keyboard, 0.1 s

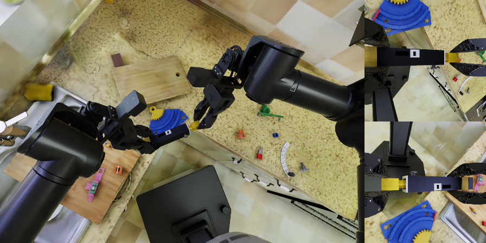R 145 619 115, -26 82 -50, -32 42 85, 22. L -1 635 53, 66 74 -11, 32 -42 -85, 32. Camera 799, 14 97 19, 99 -14 0

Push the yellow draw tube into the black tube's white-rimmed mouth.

R> a2 x22 L> x32
